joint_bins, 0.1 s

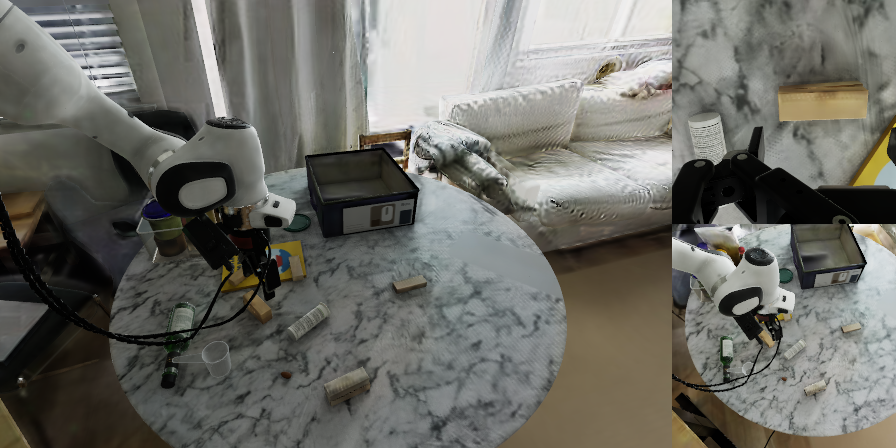R joints 5 22 -15 -121 9 143 -3, 563 -106 69, -4 0 -100, 25 97 -1, 89. Camera 230 -571 602, 65 51 -57, 60 -80 -2

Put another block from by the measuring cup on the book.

128 128 128 128 128 128 128 255
